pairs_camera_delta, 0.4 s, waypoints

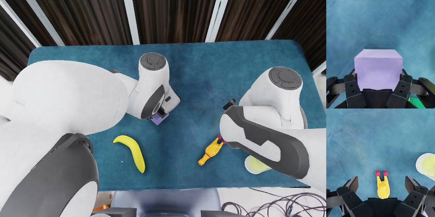R 266 59 754, 1 38 92, 63 71 -30, 85. L -24 8 849, 0 41 91, -71 64 -28, 60. Camera 860, -1 -39 -92

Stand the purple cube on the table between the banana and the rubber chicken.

R: position x=+0 y=+0 z=+4 rotation rx=-0.3 ry=+0.0 rz=-0.1 grip=+1 | L: position x=+29 y=+120 z=-66 rotation rx=+1.4 ry=+0.2 rz=-0.5 grip=-40
